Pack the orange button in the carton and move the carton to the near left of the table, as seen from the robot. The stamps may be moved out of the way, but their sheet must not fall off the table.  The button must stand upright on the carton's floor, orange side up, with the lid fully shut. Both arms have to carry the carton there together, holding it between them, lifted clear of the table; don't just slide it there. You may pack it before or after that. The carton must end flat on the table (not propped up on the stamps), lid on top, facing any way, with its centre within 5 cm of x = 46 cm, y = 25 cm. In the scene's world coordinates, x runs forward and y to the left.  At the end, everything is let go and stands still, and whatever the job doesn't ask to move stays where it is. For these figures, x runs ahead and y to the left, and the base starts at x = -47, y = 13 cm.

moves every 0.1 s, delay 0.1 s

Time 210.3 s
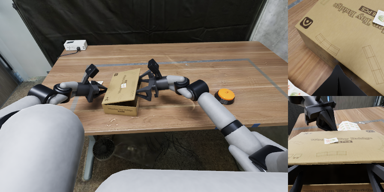C547 R483603366404525512513502599089e572592279 L452614370571551549557500418000e404562261

R478464503502502501500 L482486503
R470463503500504501500 L466474505
R466466501500507501500 L465464506501500501500
R469470502502511501500 L477463503500502502500
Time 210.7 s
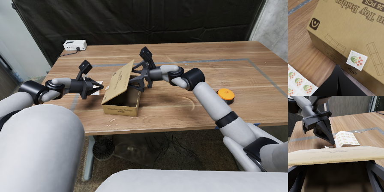C547 R475591368405525518519502598089e568590283 L445608371572550548556499417000e403558261

R473479501502511500500 L489468500500503501500
R473487501500511500500 L493465502500503502500
R472490502500512500500 L496463501499504502500
R470489500501511500500 L498462501499504502500
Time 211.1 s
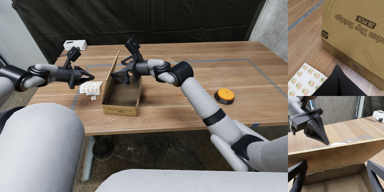C547 R464584369409525533534501594089e560591285 L440596371573552545553499415000e401549261

R467492500501513500500 L499475501
R464497502501516500500 L501491500
R475500500500510501500 L503501498
R506502499497505499500 L503502498
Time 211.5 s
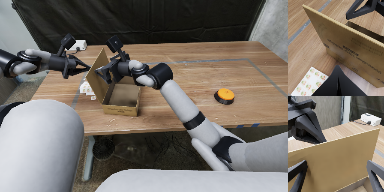C547 R451581369416524548550500587089e549593285 L438586372572553544552501414000e401543262

R533503503496505496500 L503501499
R542503503497506495500 L502502499
R525504501498504497500 L501502499
R525506500497504497500 L501501499
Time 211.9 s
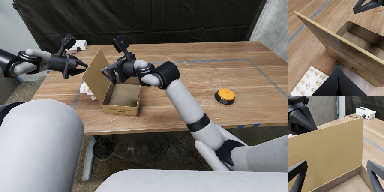C547 R462582369420530553555501583089e552594283 L439587372573553544551501414000e401543262

R532505499496504496500
R542504502497505496500
R526505501498503497500
R524507498497503497500
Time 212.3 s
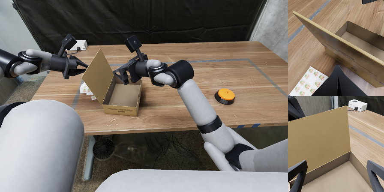C547 R473583369424535555560502580089e557595281 L439587372573553544551501414000e401543262

R530506497497503497500
R540505500497504496500
R526507499497502497500
R523505497497502497500
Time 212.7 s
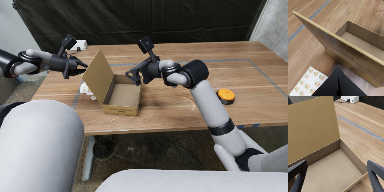C547 R486585369429540558564502577089e563596278 L439587372573553544551500414000e401543262

R529506496497502497500
R539506499497504496500
R525507498497502497500
R522506496497501498500
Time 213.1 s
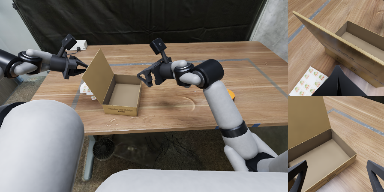C547 R497587368433545559567503574089e569596275 L439587372573553544551500414000e401543262

R529505496497502498500
R540507498497504496500e525495492
R523507497497502497500e519494496
R524506499498503496500
